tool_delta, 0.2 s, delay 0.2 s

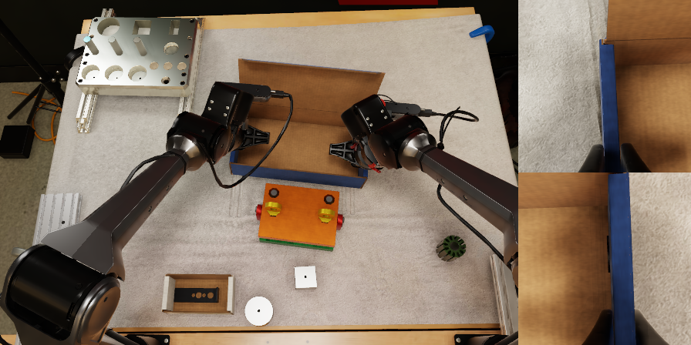R 154 815 358, 3 94 34, 99 1 -13, 8. L -96 766 393, 5 87 48, 99 2 -13, 9. Camera 853, -6 93 37, 100 7 0

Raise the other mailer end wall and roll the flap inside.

R498504502498499501492 L545528466500534502491
